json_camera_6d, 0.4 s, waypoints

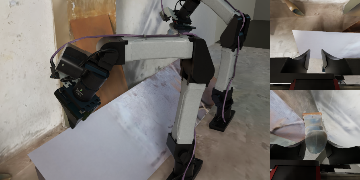R 218 -304 1377, -41 52 75, -28 -85 43, 65. L -170 87 804, -54 58 61, 50 -36 79, 44. Camera 631, -1 -92 -39
{"right": {"position": [0.218, -0.304, 1.377], "rotation": [-0.865, 0.034, -0.500, -0.284, -0.854, 0.435], "gripper": 0.065}, "left": {"position": [-0.170, 0.087, 0.804], "rotation": [-0.676, -0.731, 0.091, 0.497, -0.361, 0.789], "gripper": 0.044}}

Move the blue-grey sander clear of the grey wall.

{"right": {"position": [0.268, -0.300, 1.398], "rotation": [-0.931, -0.040, -0.364, -0.146, -0.871, 0.469], "gripper": 0.024}, "left": {"position": [-0.201, 0.124, 0.780], "rotation": [-0.596, -0.802, 0.046, 0.534, -0.353, 0.768], "gripper": 0.033}}
